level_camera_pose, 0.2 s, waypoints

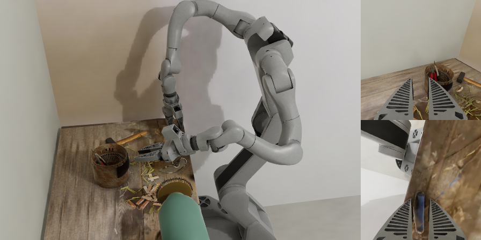R -23 1266 1770, 12 98 14, -91 17 -38, 41. L -164 1036 1262, -89 41 20, 22 1 97, 39. Camera 1289, 0 56 83, 100 0 0
R494816692512598514409517462041 L459759565411541520522501597039

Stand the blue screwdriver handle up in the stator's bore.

R495816693511598514409516462042 L459759566411541520522501597040
